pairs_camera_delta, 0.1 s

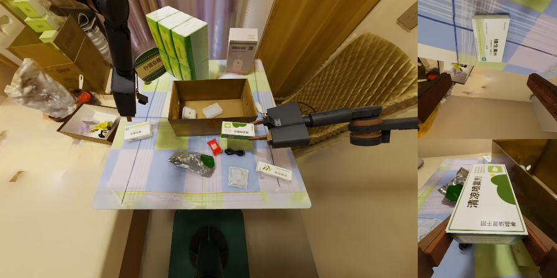R 155 -28 424, -88 15 45, 7 -89 45, 51. L -284 -105 418, -43 46 77, 26 89 -39, 71. Base. Head 0 66. Camera 494, 0 -41 -91

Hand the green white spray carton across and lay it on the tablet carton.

R: position x=+2 y=-18 z=-35 rotation rx=+0.0 ry=+0.1 rz=+0.1 grip=-7 | L: position x=+0 y=+0 z=+0 rotation rx=+0.0 ry=+0.0 rz=-0.1 grip=+1 | base forward=+0 left=+0 turn_left=+0.0 | head pan=+0.0 tilt=-0.1
